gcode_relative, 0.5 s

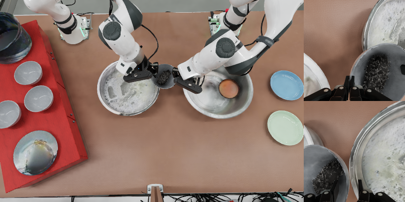R 433 -1 228, 2 36 -93, 2 -93 -36, 36. L 459 129 224, -13 -33 -94, -32 -88 35, 5. Camera 850 1 1046, -33 0 -95, 2 100 -1

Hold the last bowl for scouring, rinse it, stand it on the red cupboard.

T1 G91 G1 X0.2 Y0.5 Z0.5 A0.0 B0.0 C0.0 S36.2
T2 G91 G1 X0.0 Y0.0 Z0.0 A0.0 B0.0 C0.0 S0.0
